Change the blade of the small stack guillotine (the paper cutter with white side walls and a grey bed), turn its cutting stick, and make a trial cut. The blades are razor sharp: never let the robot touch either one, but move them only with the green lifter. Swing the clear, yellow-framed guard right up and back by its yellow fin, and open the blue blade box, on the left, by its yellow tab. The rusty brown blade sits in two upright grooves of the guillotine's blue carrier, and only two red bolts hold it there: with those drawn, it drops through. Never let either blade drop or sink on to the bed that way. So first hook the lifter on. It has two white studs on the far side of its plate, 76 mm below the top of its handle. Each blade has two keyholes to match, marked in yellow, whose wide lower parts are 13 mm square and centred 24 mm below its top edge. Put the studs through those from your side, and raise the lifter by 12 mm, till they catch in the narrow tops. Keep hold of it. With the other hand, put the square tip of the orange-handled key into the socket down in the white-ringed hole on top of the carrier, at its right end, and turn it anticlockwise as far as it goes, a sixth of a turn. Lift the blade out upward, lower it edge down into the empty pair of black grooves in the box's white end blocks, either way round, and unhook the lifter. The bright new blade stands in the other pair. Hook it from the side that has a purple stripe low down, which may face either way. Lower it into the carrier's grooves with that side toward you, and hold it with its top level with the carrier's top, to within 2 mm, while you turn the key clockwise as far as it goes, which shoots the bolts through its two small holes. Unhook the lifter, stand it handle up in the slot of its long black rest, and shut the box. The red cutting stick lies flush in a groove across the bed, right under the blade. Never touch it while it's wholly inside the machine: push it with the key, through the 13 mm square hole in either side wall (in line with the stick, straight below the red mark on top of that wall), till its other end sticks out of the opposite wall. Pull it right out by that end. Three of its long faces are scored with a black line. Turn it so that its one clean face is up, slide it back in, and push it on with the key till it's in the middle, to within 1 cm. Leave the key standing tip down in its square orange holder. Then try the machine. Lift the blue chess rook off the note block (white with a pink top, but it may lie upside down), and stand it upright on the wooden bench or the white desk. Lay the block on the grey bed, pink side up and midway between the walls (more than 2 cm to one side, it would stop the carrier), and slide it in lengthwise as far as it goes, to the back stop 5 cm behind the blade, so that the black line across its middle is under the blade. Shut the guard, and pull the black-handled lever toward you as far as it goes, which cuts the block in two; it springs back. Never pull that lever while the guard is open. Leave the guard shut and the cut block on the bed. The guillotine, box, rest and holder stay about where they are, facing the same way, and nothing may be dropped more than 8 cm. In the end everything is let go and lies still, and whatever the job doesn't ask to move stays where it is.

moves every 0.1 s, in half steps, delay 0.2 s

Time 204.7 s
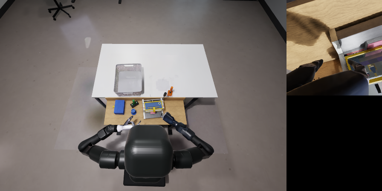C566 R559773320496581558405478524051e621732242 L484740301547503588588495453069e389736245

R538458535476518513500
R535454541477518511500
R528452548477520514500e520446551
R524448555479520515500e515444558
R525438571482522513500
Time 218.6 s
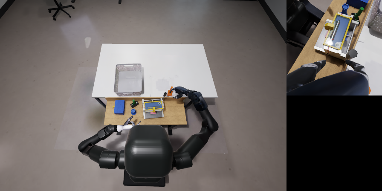C566 R564725350448583478457497590041e618702281 L484740301547503588588495453069e389736245

done
